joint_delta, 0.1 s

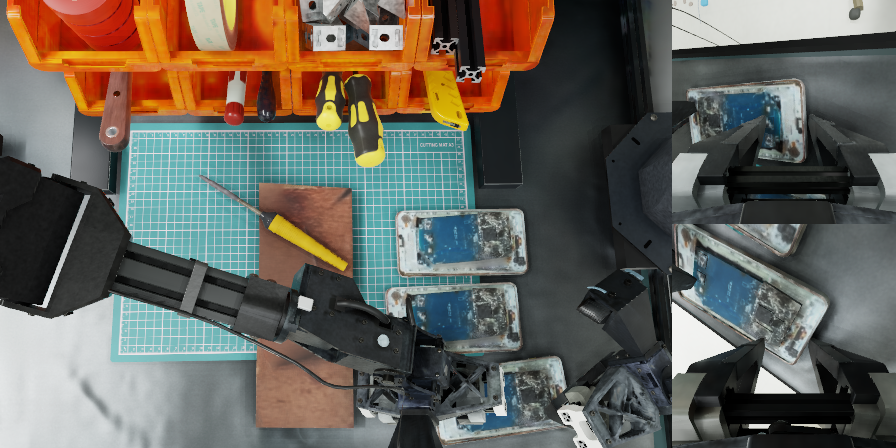R joints 65 -2 56 -47 21 171, -243 -297 28, -18 37 -91, 41 -81 -42, 40. L joints -18 57 -41 -19 46 84, -251 -157 22, -39 -40 -83, -5 91 -41, 40. Camera -151 -9 689, 18 -4 -98, -2 -100 3

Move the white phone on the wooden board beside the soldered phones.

R519473505536529476499 L505468543494484512499
